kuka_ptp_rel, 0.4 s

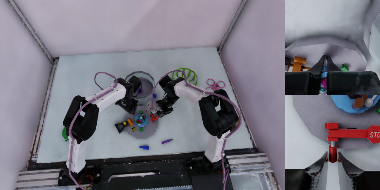R joints 25 110 73 -55 -36 -94, 275 -104 39, -28 51 -82, 88 47 -1, 12. L joints -37 122 91 -59 -5 -86, 306 48 34, 5 6 -100, 75 -66 0, 0. Camera -91 5 923, 49 -2 -87, -7 -100 -1

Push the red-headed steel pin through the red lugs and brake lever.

R: PTP_REL {A1 0.63, A2 -0.33, A3 0.12, A4 -0.02, A5 1.19, A6 0.95}
R: GRIP(0.0)
L: PTP_REL {A1 -0.02, A2 -0.25, A3 -0.45, A4 0.22, A5 0.06, A6 0.00}
